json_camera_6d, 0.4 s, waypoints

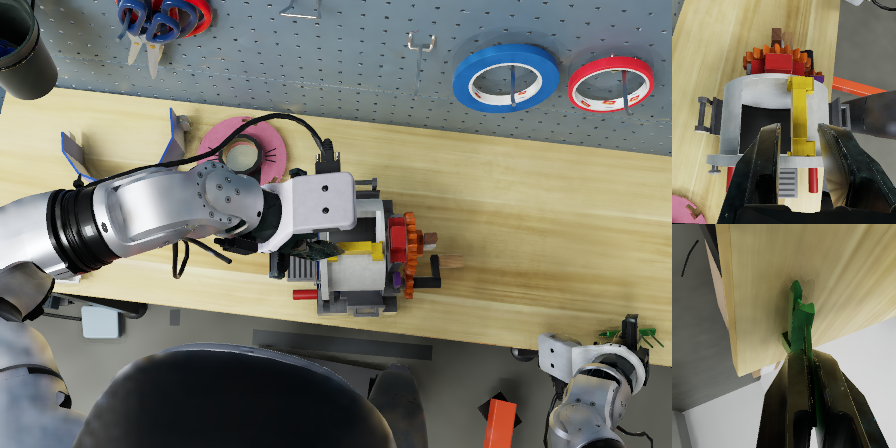R 376 144 766, 58 -25 78, -11 -97 -23, 2. L 0 15 622, 64 21 74, 3 95 -30, 22. Camera 811, 0 -23 -97
{"right": {"position": [0.376, 0.144, 0.766], "rotation": [-0.808, -0.044, 0.588, -0.112, -0.968, -0.227], "gripper": 0.002}, "left": {"position": [0.000, 0.015, 0.622], "rotation": [0.770, -0.214, -0.601, 0.031, 0.954, -0.299], "gripper": 0.022}}

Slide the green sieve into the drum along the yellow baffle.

{"right": {"position": [0.374, 0.140, 0.753], "rotation": [-0.819, -0.057, 0.571, -0.091, -0.970, -0.227], "gripper": 0.000}, "left": {"position": [0.009, 0.004, 0.619], "rotation": [0.695, -0.296, -0.655, 0.046, 0.928, -0.370], "gripper": 0.023}}
